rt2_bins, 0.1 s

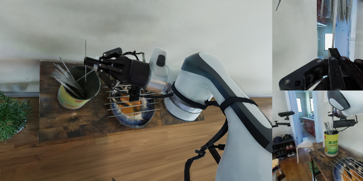R 627 87 355, 28 93 -24, -96 29 3, 3. Camera 447 197 769, 20 -51 -84, -12 -86 49

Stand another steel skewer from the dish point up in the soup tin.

0 128 127 116 128 128 128 255
